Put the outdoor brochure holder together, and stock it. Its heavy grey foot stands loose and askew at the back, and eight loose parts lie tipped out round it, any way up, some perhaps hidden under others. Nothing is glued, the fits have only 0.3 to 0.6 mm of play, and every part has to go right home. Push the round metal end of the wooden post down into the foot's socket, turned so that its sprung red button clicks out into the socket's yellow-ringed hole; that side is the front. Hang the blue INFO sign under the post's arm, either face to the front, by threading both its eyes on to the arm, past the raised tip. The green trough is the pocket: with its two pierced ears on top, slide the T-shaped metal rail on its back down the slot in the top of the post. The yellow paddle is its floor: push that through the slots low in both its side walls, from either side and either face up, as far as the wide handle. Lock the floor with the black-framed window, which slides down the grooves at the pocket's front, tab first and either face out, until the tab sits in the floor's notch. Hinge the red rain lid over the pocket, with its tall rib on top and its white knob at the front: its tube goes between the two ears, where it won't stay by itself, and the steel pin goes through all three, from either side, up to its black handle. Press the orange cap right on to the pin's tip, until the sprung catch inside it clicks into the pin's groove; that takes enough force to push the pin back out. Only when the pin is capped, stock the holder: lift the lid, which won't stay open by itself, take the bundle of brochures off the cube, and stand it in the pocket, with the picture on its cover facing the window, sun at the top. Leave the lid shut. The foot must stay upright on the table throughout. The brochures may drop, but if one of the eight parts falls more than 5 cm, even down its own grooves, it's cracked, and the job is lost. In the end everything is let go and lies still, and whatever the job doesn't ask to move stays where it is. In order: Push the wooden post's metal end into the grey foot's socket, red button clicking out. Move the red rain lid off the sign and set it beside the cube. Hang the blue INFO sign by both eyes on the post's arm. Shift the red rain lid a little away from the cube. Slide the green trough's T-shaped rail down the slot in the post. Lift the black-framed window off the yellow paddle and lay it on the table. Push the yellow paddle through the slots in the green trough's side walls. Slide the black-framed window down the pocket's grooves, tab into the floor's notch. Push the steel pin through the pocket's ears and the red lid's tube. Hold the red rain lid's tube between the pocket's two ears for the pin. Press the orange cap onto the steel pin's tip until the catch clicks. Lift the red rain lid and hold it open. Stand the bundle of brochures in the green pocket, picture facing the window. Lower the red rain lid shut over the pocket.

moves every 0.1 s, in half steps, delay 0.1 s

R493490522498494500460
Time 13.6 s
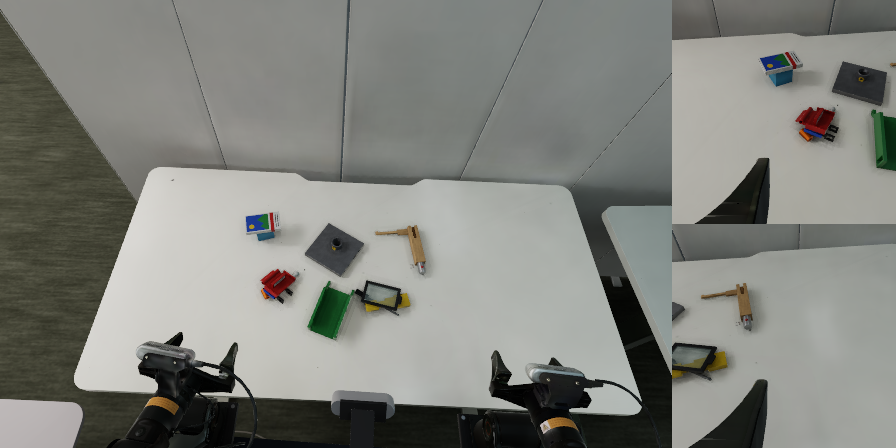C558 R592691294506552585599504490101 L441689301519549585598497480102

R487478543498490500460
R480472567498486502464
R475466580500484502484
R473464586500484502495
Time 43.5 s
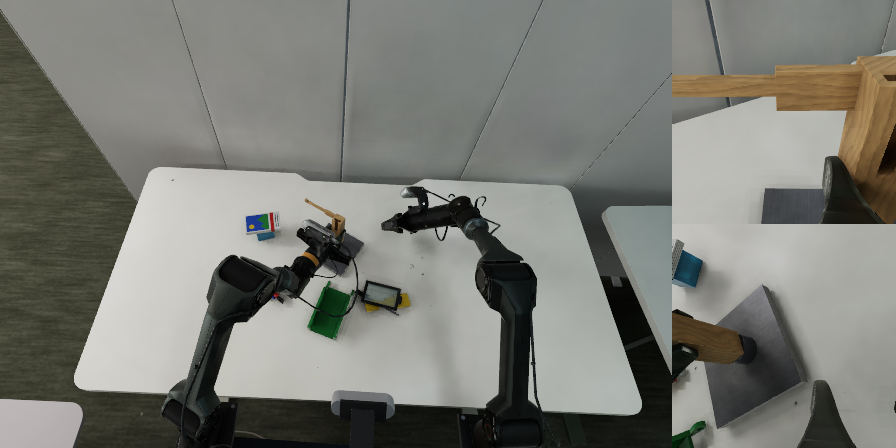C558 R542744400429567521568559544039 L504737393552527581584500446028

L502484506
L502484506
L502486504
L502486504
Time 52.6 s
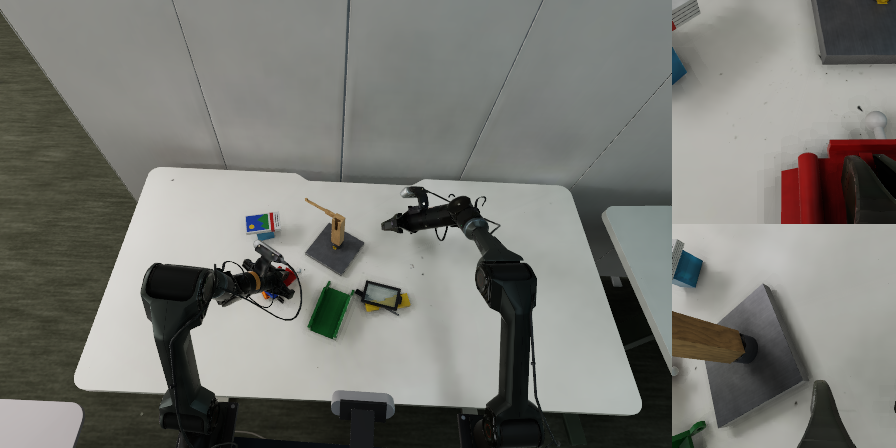C558 R542744400429567521568559544039 L468751365548572550578490439007

L492490501
L492494503
L492492503
L492492503
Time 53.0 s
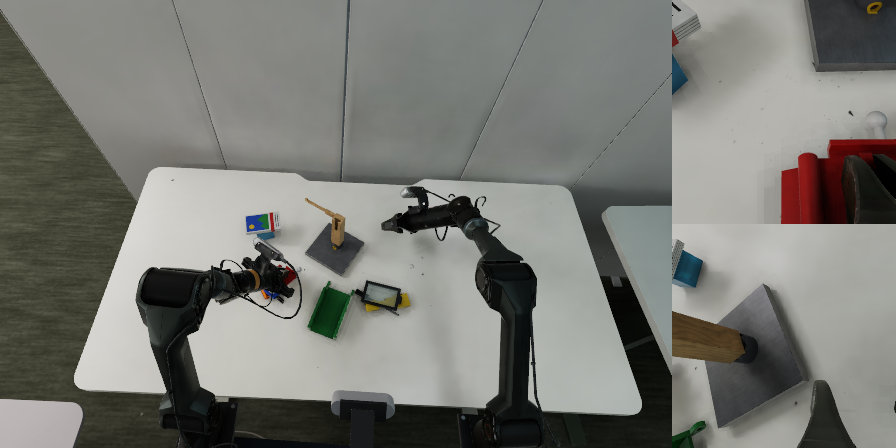C558 R542744400429567521568559544039 L468749364548573549578490439007

L494494502
L496498502
hold
hold
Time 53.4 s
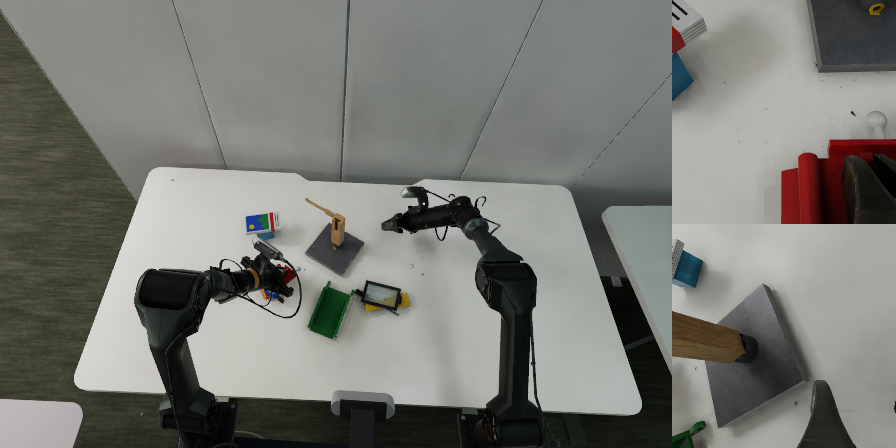C558 R542744400429567521568559544039 L467748365547573549578491439007

hold
L483500513504500500494
L466500526510504499494
L446502533516508497494
L436506534518512495494
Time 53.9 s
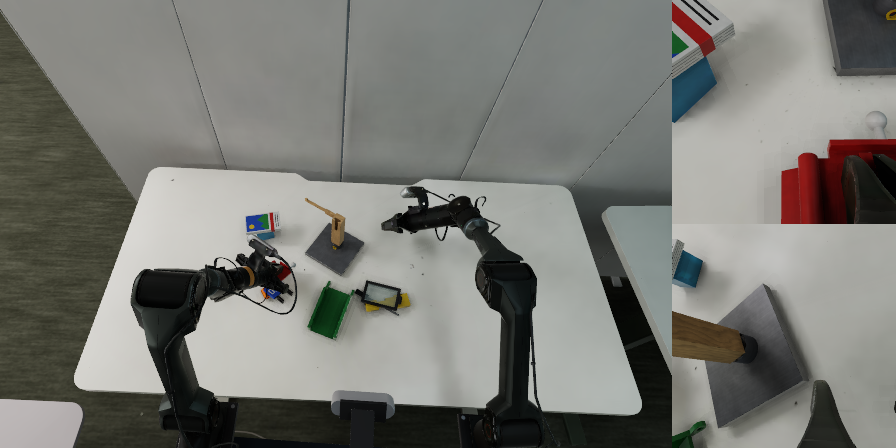C558 R542744400429567521568559544039 L463747368547571553579493440007

L438510530518514495494
L435510522520516495494
L433510514520516495494
L433510510520516495494
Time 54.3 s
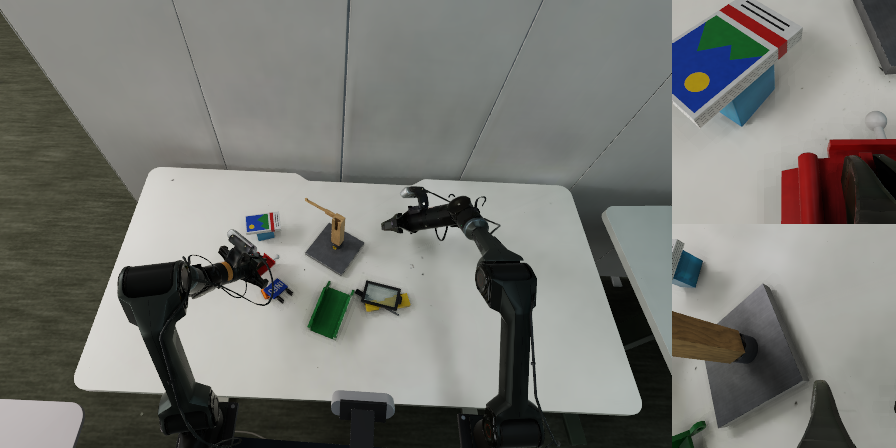C558 R542744400429567521568559544039 L450748374551564557576497435007

L436512502518514495494
L444514496518512495494
L451514491514512493494
L463512492512510493494
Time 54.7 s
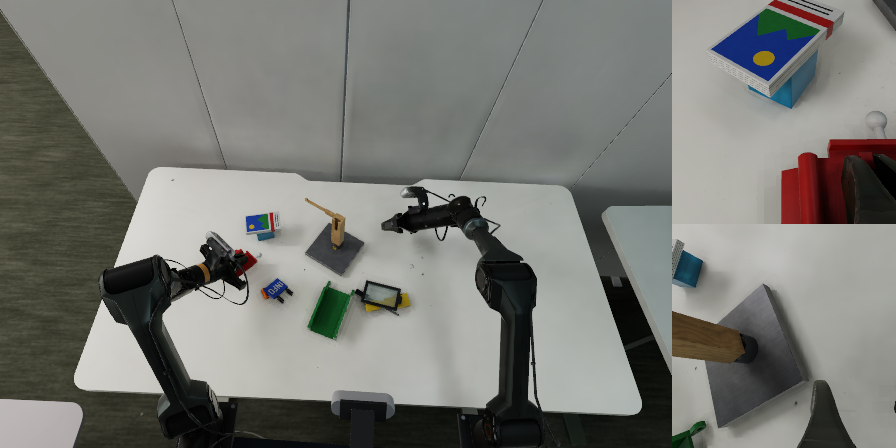C558 R542744400429567521568559544039 L439749375555558560573502431007

L480518493508508496494
L494524492506506496494
L500528494504506496494
L502526494502504496494
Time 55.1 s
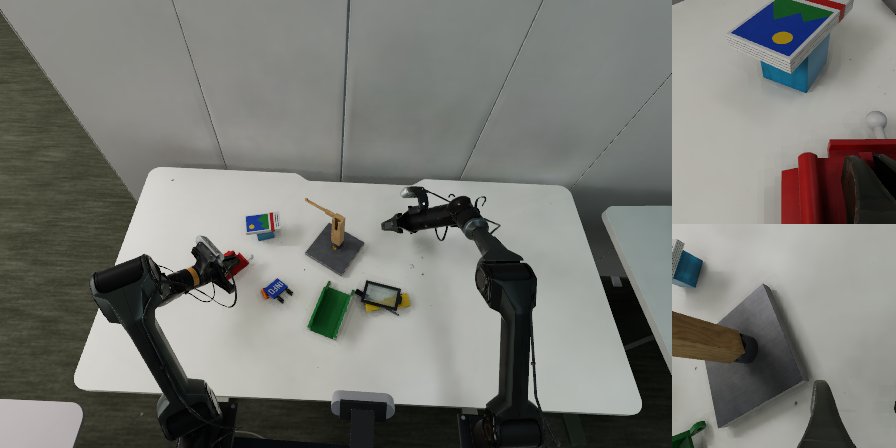C558 R542744400429567521568559544039 L433752375558554561570505429007

L502522496
L504518496
L504520496
L504520498
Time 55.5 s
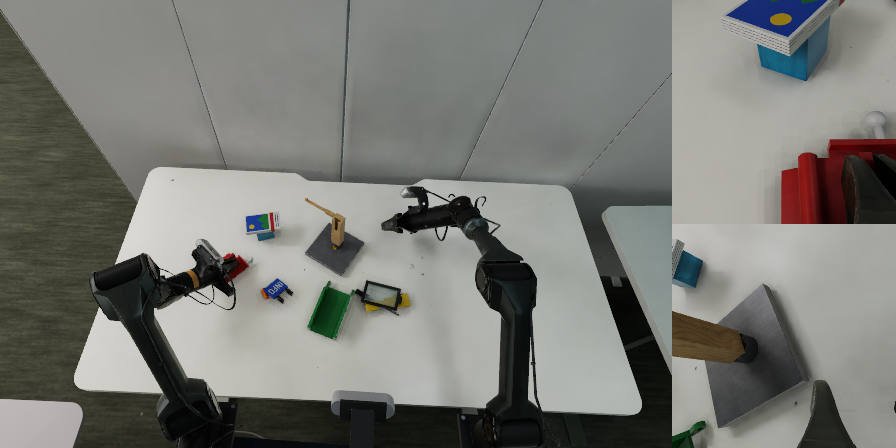C558 R542744400429567521568559544039 L432755374558554561570505429007

L506516498
L506510498
L506506500
L506504500
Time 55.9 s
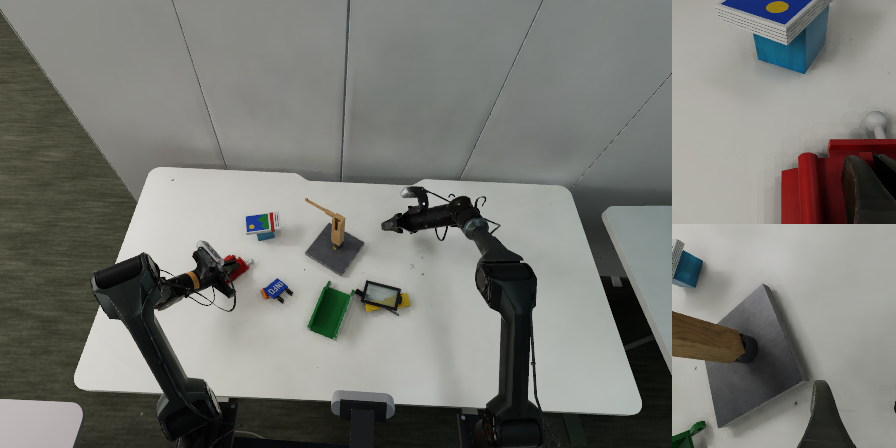C558 R542744400429567521568559544039 L432757374559554560569505428007

L506504500
L506504500
L504504500
L504502500
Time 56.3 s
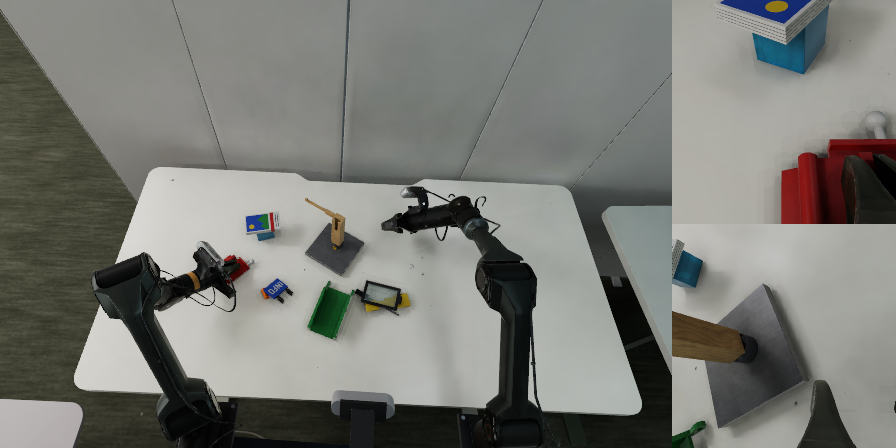C558 R542744400429567521568559544039 L433757374559553561569504428007

hold
hold
hold
hold
R483496483496496496488 L500500498502500500514
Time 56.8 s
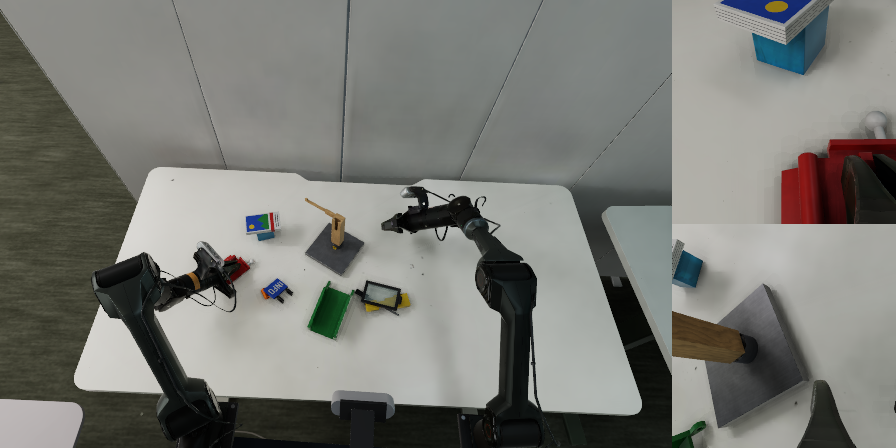C558 R542744400429567521568559544039 L433757374560553561570504428007

R464492466494492492488 L500500498502500500514
R447486451493488488495 L500500498500500500510
R430480442495484486500 L500504498
R426476445497484486500 L500504496
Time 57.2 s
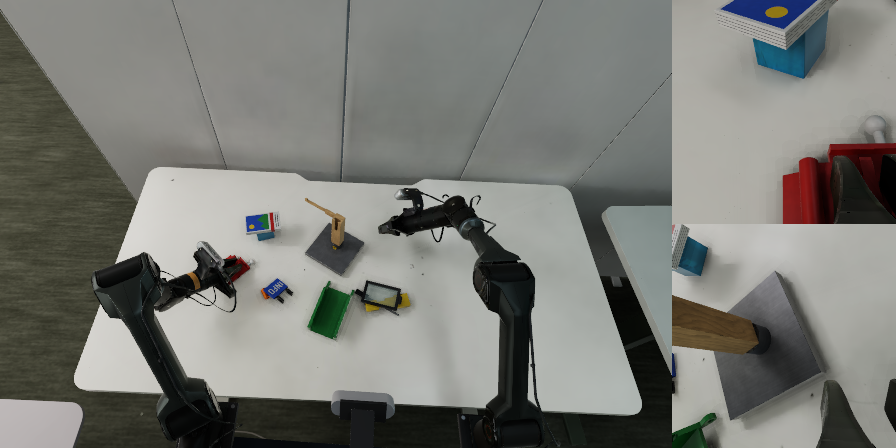C558 R537743395430570516568558544027 L433757374560552561569505428019

R429476450501486486500 L500504496
R431478454505486486500 L500504498
R429478456507486486500 L500504498
R452484471507492490500
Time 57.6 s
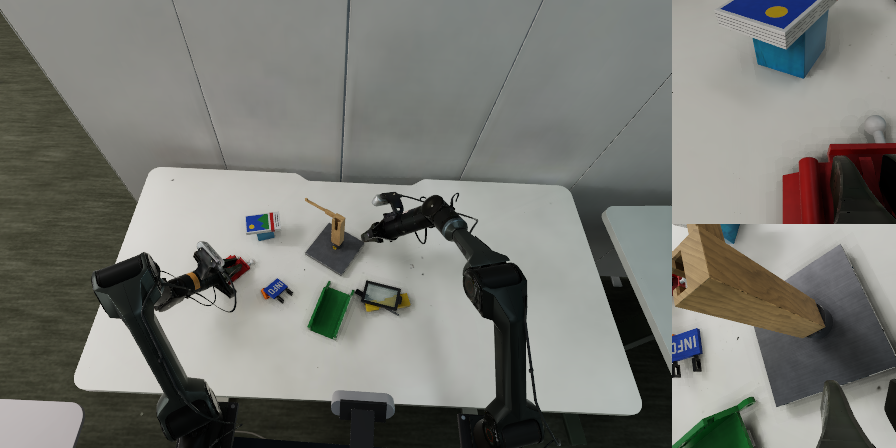C558 R525739387433574509567554551027 L433757374560552561569505428019

R452484471507492490500 L491496489
R446484467509492489500 L483488479
R438482464511490489500 L476482473
R452484471509492491500 L485480481
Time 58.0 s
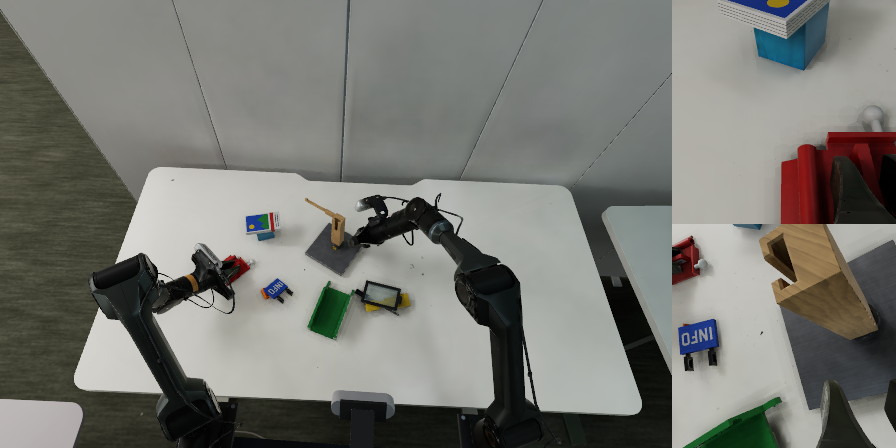C558 R515737381437577507566549557027 L431757372559552561570504429019

R450486469510492493500 L481472477
R446488465510492493500 L472466470
R437486460511492491500 L464458462
R452488469510494493500 L478466473
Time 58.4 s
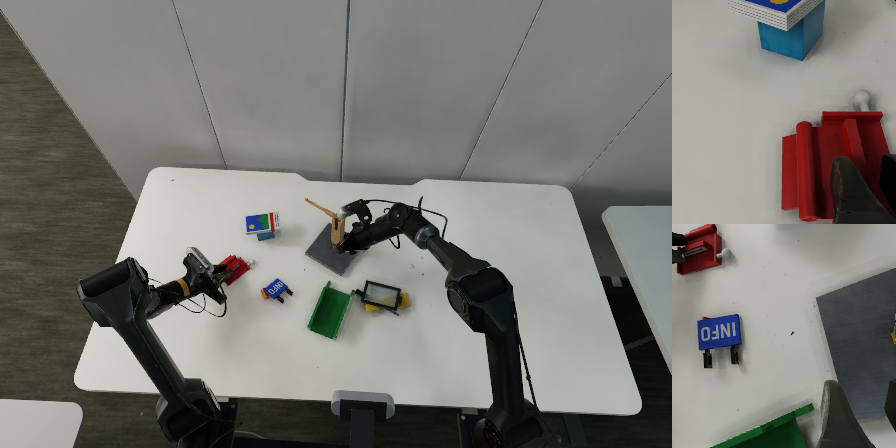C558 R507735377439579507565545562027 L428755369559553561570504429019

R450492465510494495500 L491476487
R448494463512494495500 L500484496
R441496460514494495500 L504488500
R454494467510494495500 L504488500
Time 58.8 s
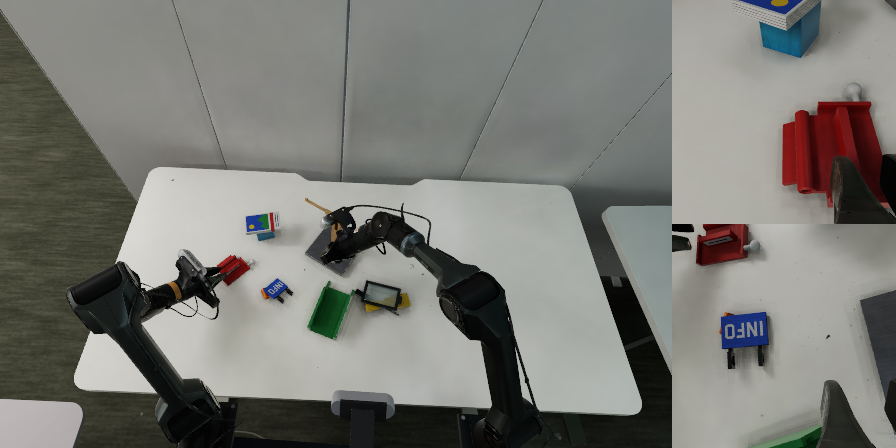C558 R497734370441580507562540567027 L424752365559553561570504429019

R454498463510494497500 L504488500
R451504459508494497500 L502490500
R443508454510494495500 L502494500
R458504463508496497500
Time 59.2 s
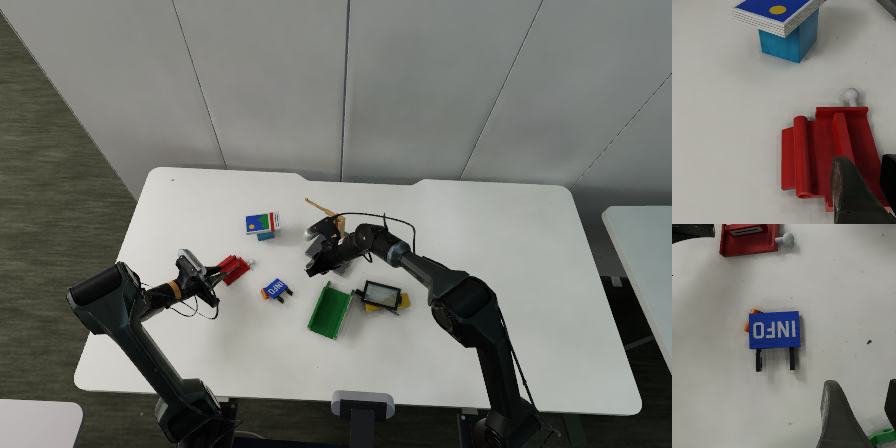C558 R488735363442581508560536572027 L425750365560552561570505428019

R461514460506496498500
R466522462506498496500
R468522464506498496500
R468524464
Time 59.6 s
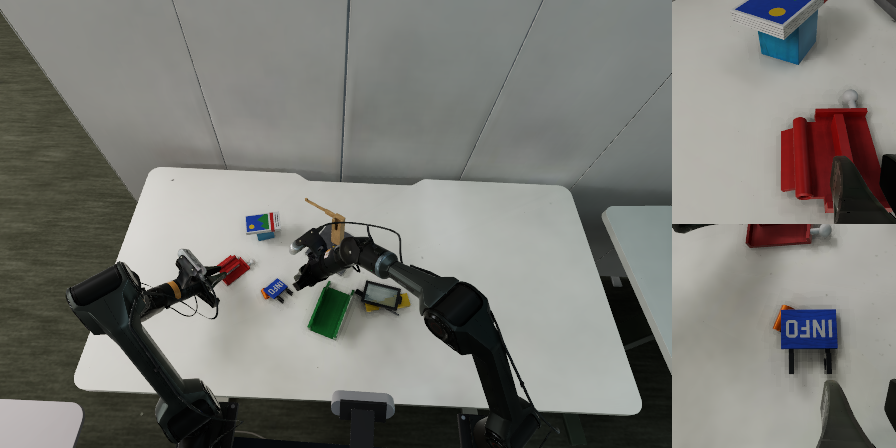C558 R482737357442581508558534574027 L425750365560552561569505428019

R478522471
R485524479
R489522483
R491520485
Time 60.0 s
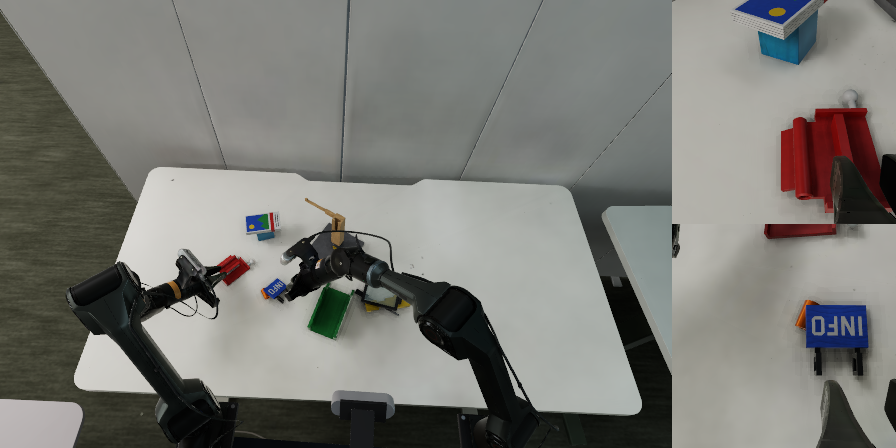C558 R477739351443582508557533575027 L425750365560552561569505428019

R491520485502500496500
R491518485
R493518484
R495514490
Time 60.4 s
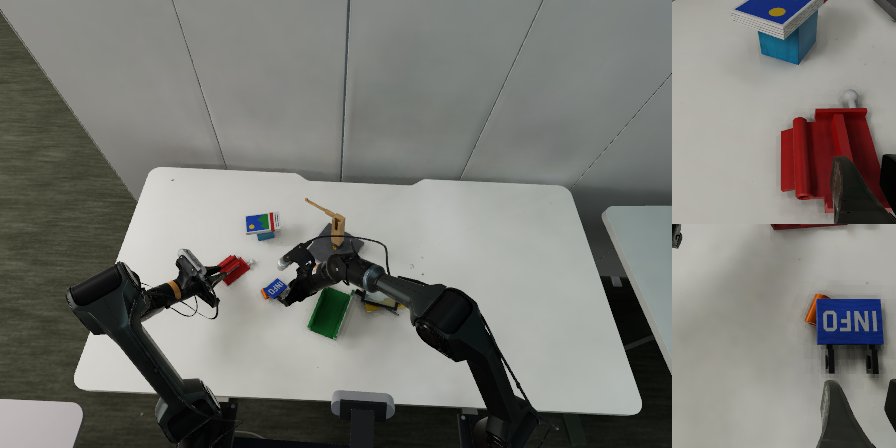C558 R475741349444582507558533575027 L425750365560552561569505428019

R496514492
R497514492
R498512494
R500510494
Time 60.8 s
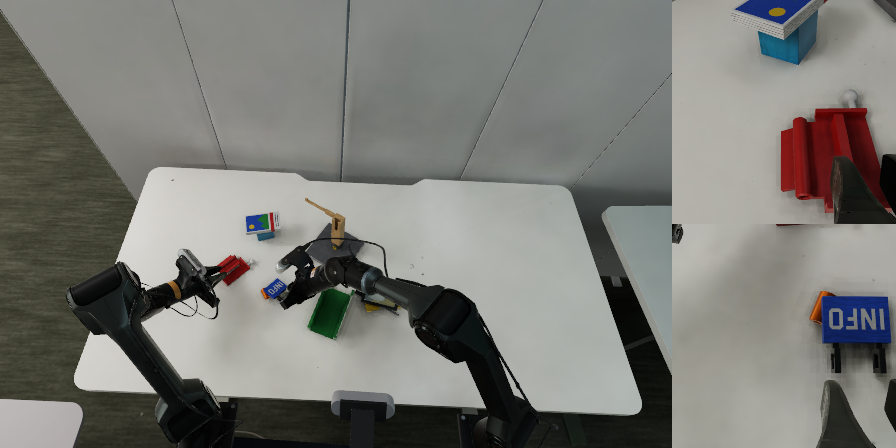C558 R475742348444582508558532575027 L425750365560552561569505428019

R500508496
R500508498
R500508498
R500508498
R500506498
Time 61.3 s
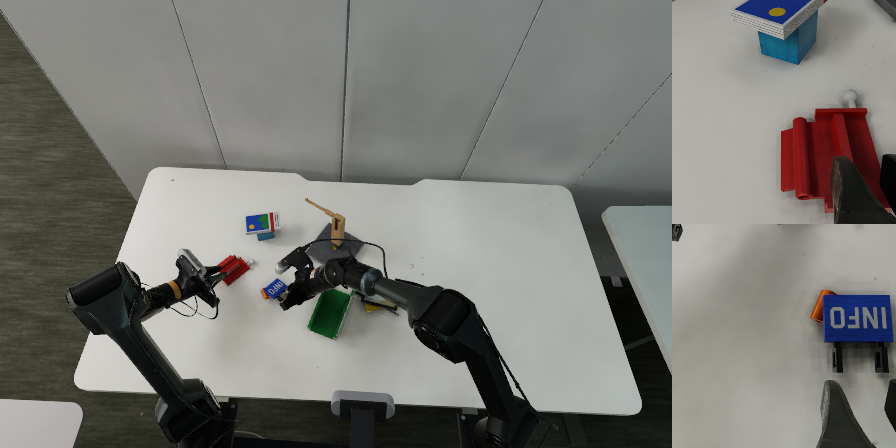C558 R475743347444582508558532575027 L425750365560552561569505428019

R500504498
hold
hold
hold
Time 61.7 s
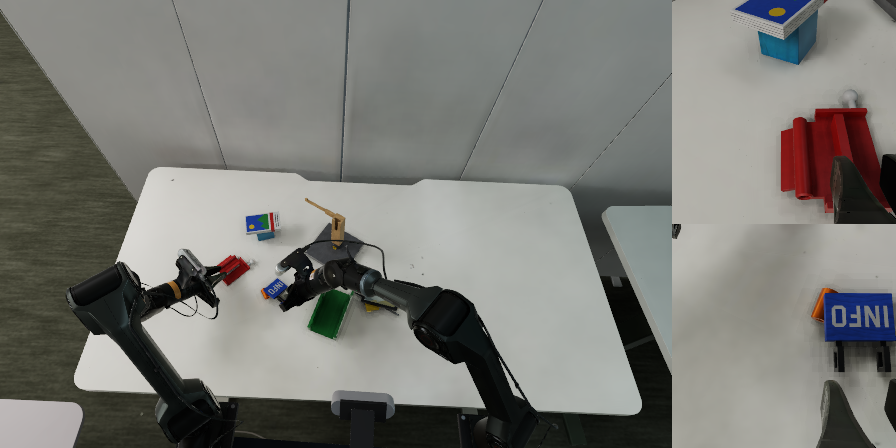C558 R474743347444583508558532575027 L425750365560552561569505428019

hold
R484524505
R466548508500498500500
R468542508
R468534508
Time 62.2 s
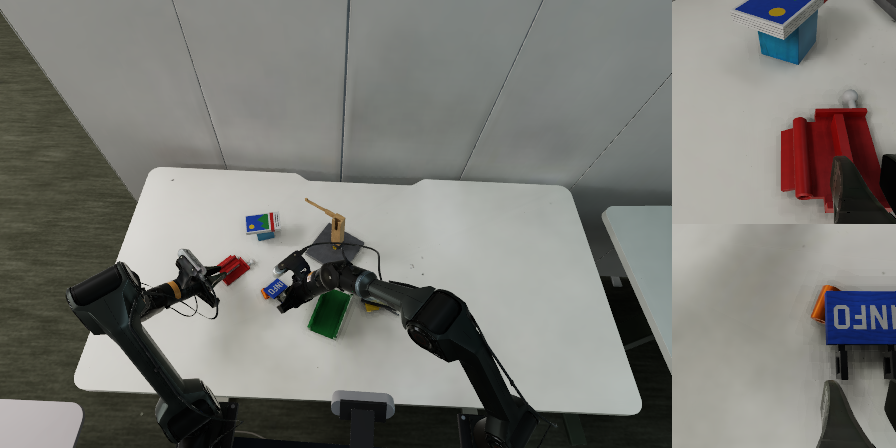C558 R472749347445583508558531575027 L425750365560552561569505428019

R467528510
R467522512504500504500
R473518510
R482506507
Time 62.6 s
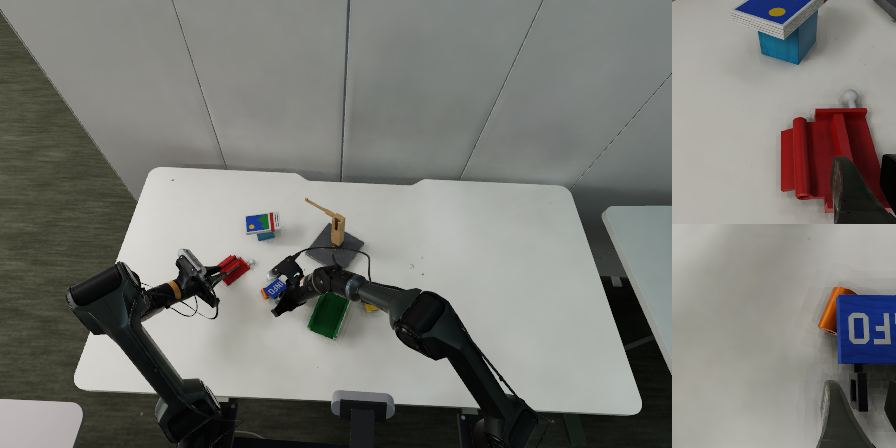C558 R468756348445583507558531575027 L425750365560552561569505428019

R488496507
R492490506
R492488506
R492488506502500504473
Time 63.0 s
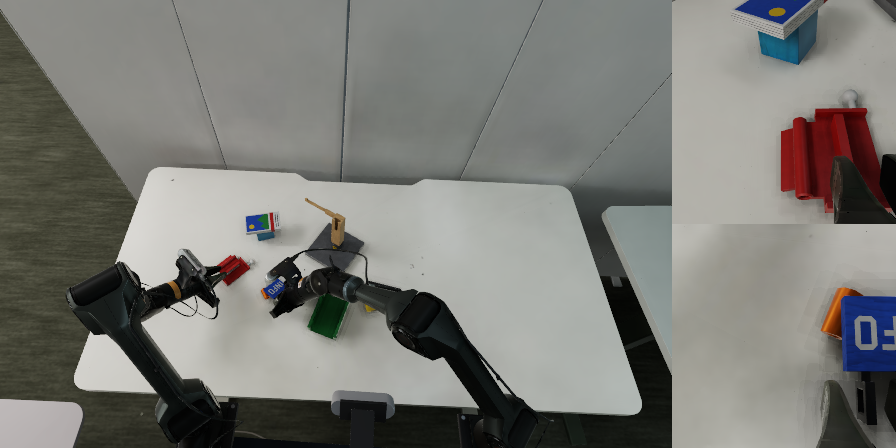C558 R467757348445583508558531575027 L425750365560552561569505428019

R494490506502500504473
R496494504502500502488
R498496502
hold
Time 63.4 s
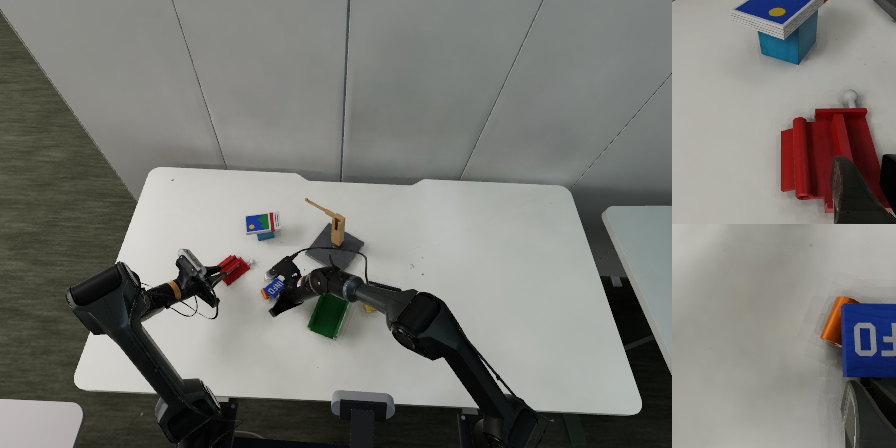C558 R467757349445583509557531576005 L425750365560552561569505428019

hold
R500466498
R502434498
R502440496
R502458496
R502482496
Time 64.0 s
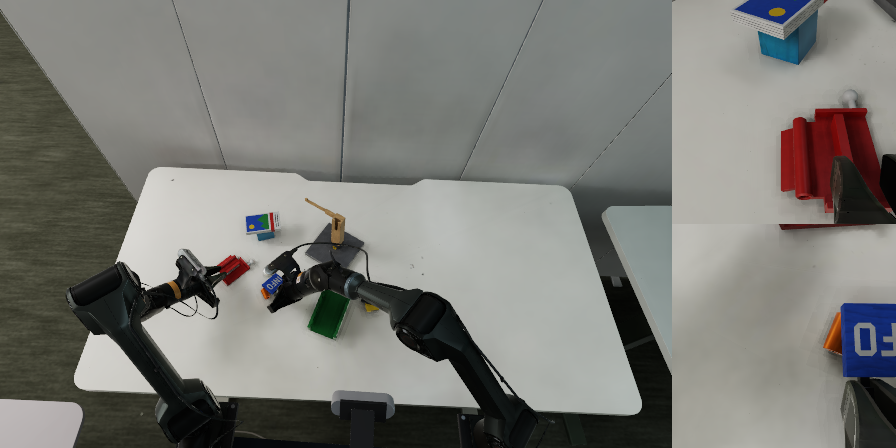C558 R466750349444582510558531576005 L425750365560552561569505428019

R504496494
R504496494
R502496496
R500496498
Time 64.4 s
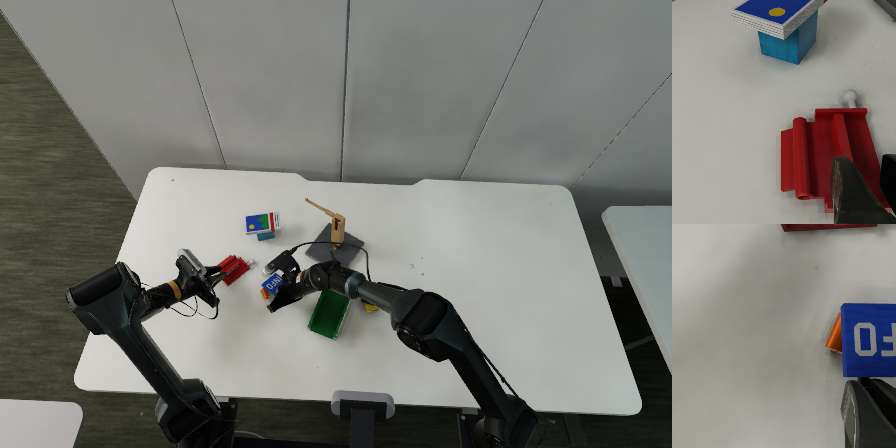C558 R466749349444582509558531576005 L425750365560552561569505428019

hold
hold
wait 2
R506496504492506503496
R512492505486512503497
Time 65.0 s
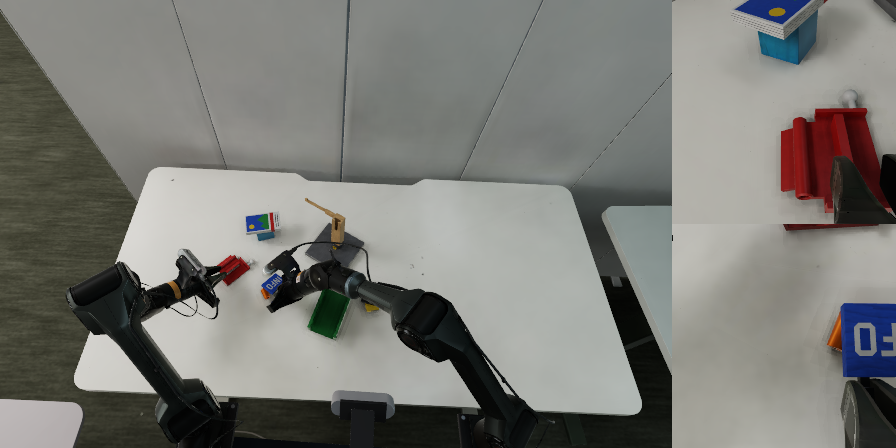C558 R466749348444583508558531576005 L425750365560552561569505428019

R522486507476522506496
R527482508468530508497
R533482510464536508496
R535484508460536509496
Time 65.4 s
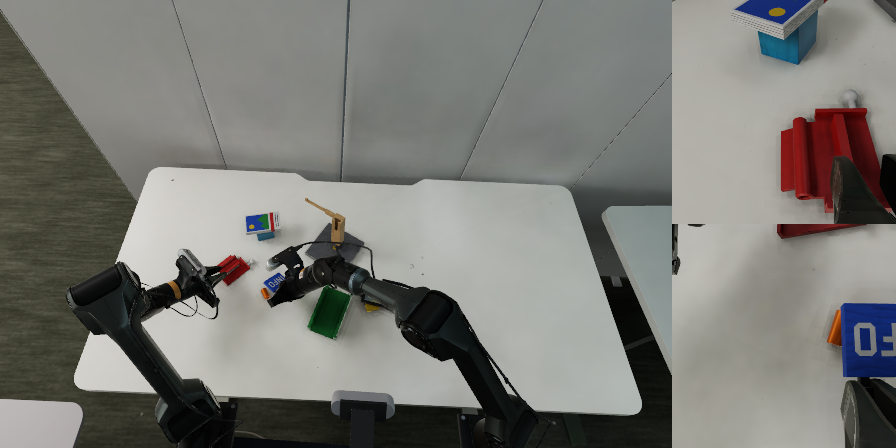C558 R468745348442582505564540566005 L425750365560552561569505428019

R532486504460536509496
R532484502461536511496
R530482500459536511497
R530480500459536511496
